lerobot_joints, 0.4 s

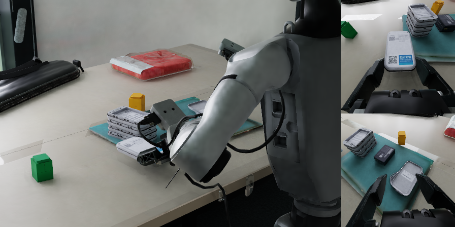R joints -29 -37 2 -25 39 73 12, 334 -102 71, 63 49 -61, 59 -81 -3, 63. L joints 14 61 -26 -46 -59 12 51, 224 172 35, 86 4 -51, 5 -100 1, 60. Camera -626 849 550, 71 -60 -37, -65 -76 0
{"right_j1.pos": -28.6, "right_j2.pos": -36.8, "right_j3.pos": 2.3, "right_j4.pos": -24.5, "right_j5.pos": 39.2, "right_j6.pos": 72.6, "right_j7.pos": 12.4, "right_grip.pos": 77, "left_j1.pos": 14.3, "left_j2.pos": 60.5, "left_j3.pos": -26.2, "left_j4.pos": -45.7, "left_j5.pos": -58.7, "left_j6.pos": 11.6, "left_j7.pos": 50.9, "left_grip.pos": 73}

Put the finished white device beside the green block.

{"right_j1.pos": -28.3, "right_j2.pos": -36.9, "right_j3.pos": 2.3, "right_j4.pos": -24.8, "right_j5.pos": 39.1, "right_j6.pos": 72.6, "right_j7.pos": 12.4, "right_grip.pos": 77, "left_j1.pos": 12.9, "left_j2.pos": 62.3, "left_j3.pos": -18.4, "left_j4.pos": -36.1, "left_j5.pos": -66.4, "left_j6.pos": 8.3, "left_j7.pos": 47.5, "left_grip.pos": 60}
